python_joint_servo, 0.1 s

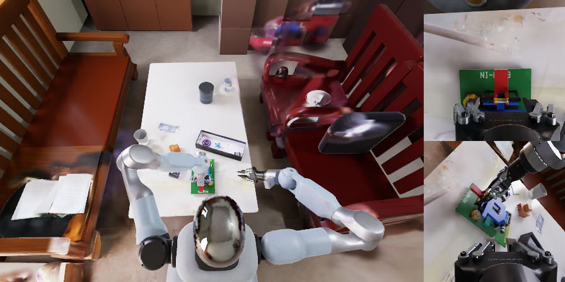R joints 31 7 -83 115 9 18 -24, 423 -160 211, 36 71 -60, 68 23 69, 20. L joints 133 71 -77 -99 5 -14 49, 421 59 80, 4 0 -100, 3 100 0, 76. Camera -90 32 1383, 53 -3 -85, -3 -100 2
right.servo_j([0.537, 0.114, -1.445, 2.009, 0.156, 0.307, -0.414])
right.gripper.move(0.020)
left.servo_j([2.326, 1.236, -1.341, -1.735, 0.085, -0.241, 0.847])
left.gripper.move(0.076)

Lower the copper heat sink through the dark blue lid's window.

right.gripper.move(0.022)
left.servo_j([2.302, 1.227, -1.350, -1.751, 0.069, -0.247, 0.861])
